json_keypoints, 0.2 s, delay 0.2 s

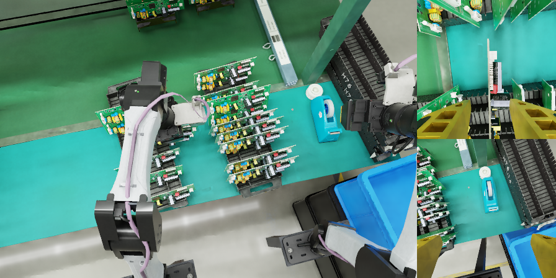R 252 -335 308, 46 -10 -88, -23 -97 0, 94. L 386 90 142, 6 -24 -97, -100 2 -7, 39. Camera 80 71 939, 30 -7 -95, -23 -97 0
{"right": {"points": [196.0, -322.5, 414.1, 264.5, -279.4, 308.7, 238.5, -390.7, 308.3]}, "left": {"points": [378.0, 118.4, 258.1, 356.1, 90.2, 139.7, 415.2, 88.8, 144.0]}}

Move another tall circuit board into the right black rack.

{"right": {"points": [196.0, -322.4, 414.1, 264.6, -279.2, 308.8, 238.5, -390.6, 308.2]}, "left": {"points": [378.0, 118.1, 256.3, 354.0, 90.8, 138.1, 413.9, 89.4, 141.5]}}
